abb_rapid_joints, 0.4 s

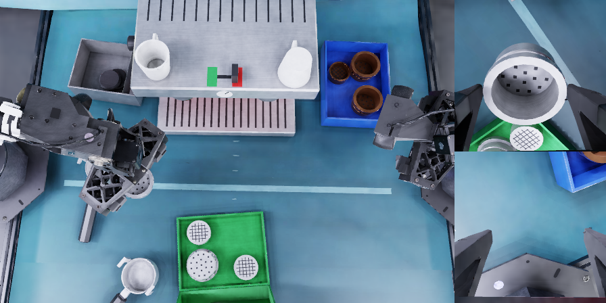R joints 6 -38 61 -19 64 32, 49 -310 110, 31 10 -95, 91 -33 26, 65. L joints -6 -4 28 0 70 -151, -34 168 124, 1 7 -100, 82 -58 -3, 60. Camera -173 -2 801, 27 1 -96, 2 -100 -1
T_ROB_R: MoveAbsJ [6.4,-37.9,61.3,-19.3,64.2,32.4], vmax, fine, tool0;
T_ROB_R: g_MoveTo 65.1;
T_ROB_L: MoveAbsJ [-6.1,-4.2,27.7,0.2,70.3,-151.1], vmax, fine, tool0;
T_ROB_L: g_MoveTo 59.6;

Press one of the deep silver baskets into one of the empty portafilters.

T_ROB_R: MoveAbsJ [41.5,-47.8,70.2,-35.1,66.7,51.4], vmax, fine, tool0;
T_ROB_R: g_MoveTo 64.0;
T_ROB_L: MoveAbsJ [3.2,-23.5,48.2,0.1,65.3,-166.3], vmax, fine, tool0;
T_ROB_L: g_MoveTo 49.2;
